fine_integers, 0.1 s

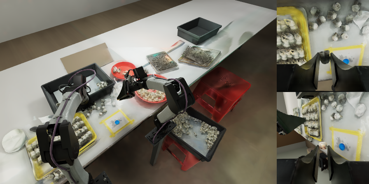R 288 -152 139, 55 70 -46, -7 -51 -86, 17. L 349 30 131, 44 -13 -89, -8 -99 10, 23. Camera -211 120 837, 50 -42 -76, -65 -76 0
28758,-15192,13906,-20568,4239,-5700,1704,34885,2975,13104,29456,-909,6898,2309

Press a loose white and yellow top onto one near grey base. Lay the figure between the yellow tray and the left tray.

29819,-11395,16882,-18749,2813,-7199,0,36063,3702,15969,29104,2025,8946,0
